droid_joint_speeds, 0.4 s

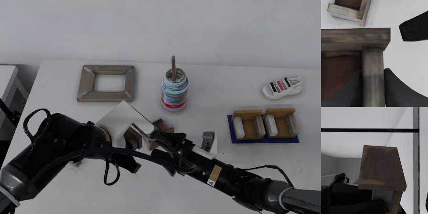R joints 40 104 -39 -28 -64 103, 282 63 178, 42 91 0, -1 0 -100, 84. L joints -28 75 -61 -7 54 12, 267 134 180, 34 -26 -90, -63 -78 -1, 16. Camera -5 38 762, 56 3 -83, 6 -100 0

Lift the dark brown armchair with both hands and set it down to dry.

[0.22, 0.20, -0.29, 0.29, 0.10, 0.05, 0.05, 0.01, 0.00, 0.00, 0.00, 0.00, 0.01, 0.99]
